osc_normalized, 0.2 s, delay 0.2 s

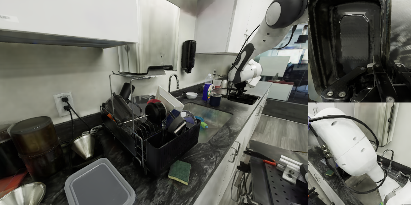R 270 -669 101, -12 -37 -92, 25 89 -39, 14. Camera 305 480 402, 54 -77 -34, -82 -58 -1

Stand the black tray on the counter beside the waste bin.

[-0.002, 0.001, -0.066, 0.000, 0.000, 0.000, 0.72]
